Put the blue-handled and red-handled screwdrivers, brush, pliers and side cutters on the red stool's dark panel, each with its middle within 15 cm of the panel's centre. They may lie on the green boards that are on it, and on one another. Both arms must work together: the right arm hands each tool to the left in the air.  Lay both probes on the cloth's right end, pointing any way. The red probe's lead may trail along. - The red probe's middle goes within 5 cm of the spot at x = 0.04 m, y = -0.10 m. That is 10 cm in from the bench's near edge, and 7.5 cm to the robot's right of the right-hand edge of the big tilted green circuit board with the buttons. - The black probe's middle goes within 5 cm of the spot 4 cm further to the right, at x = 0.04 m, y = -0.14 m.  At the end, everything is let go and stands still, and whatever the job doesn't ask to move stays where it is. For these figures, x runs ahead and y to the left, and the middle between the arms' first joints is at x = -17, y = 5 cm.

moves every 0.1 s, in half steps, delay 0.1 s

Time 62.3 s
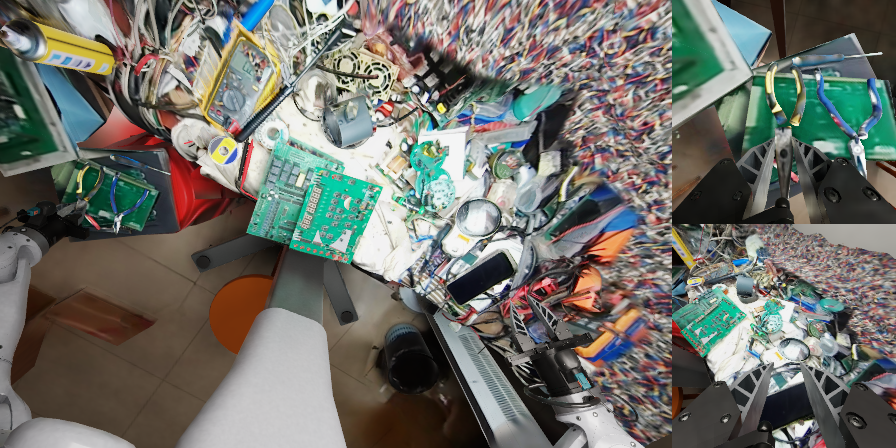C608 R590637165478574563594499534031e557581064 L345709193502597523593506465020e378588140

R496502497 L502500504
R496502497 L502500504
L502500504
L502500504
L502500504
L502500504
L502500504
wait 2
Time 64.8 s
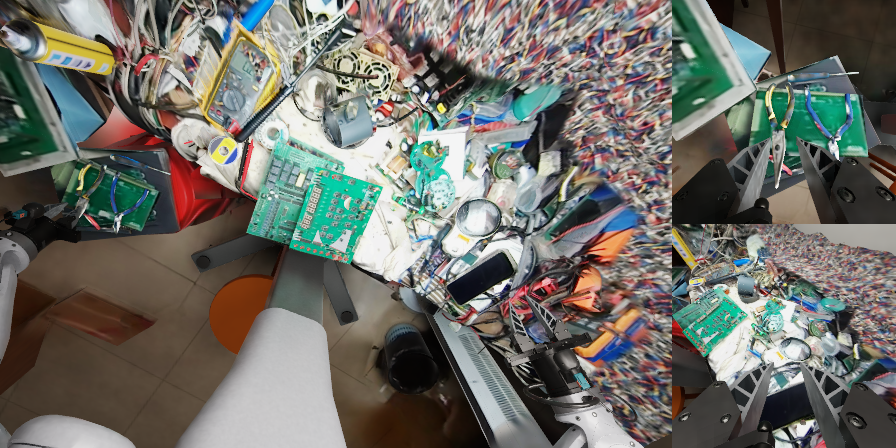C608 R589638165477574563594500535031e557580064 L350697195503597525594506466030e377579132

L628432505511496490500
L629432506511496490500
L632436509511498490500
L632442512509498491500e533478454
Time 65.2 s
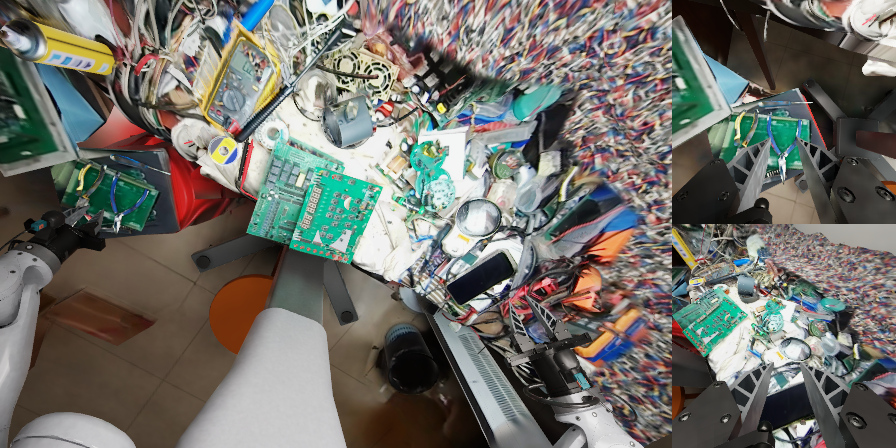C608 R589638165477574563594500535031e557580064 L375683197508594532595503468030e383572119

L636450516509498491500e531490464
L641456518510500493500
L642462520508500494500
L645466525508500494500
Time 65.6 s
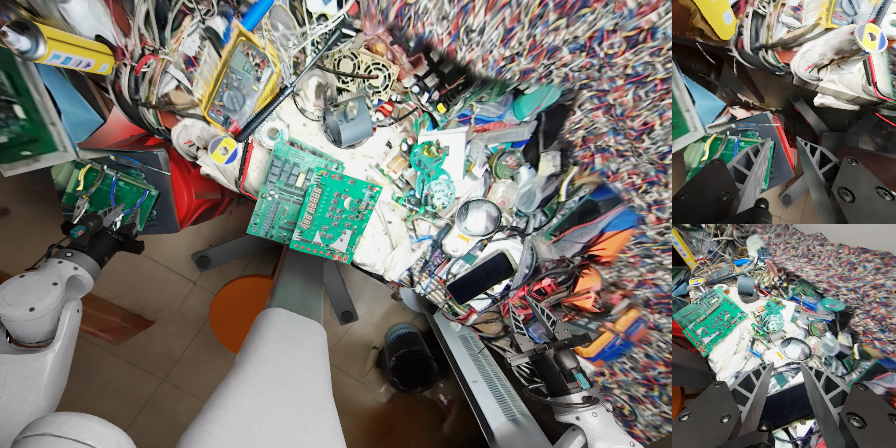C608 R589638165477574563594500535031e557580064 L401673201511592538595502469030e390572112

L648470530508500494500
L650474531508500494500
L649498537510500493500
L645520539509500491500e532592533
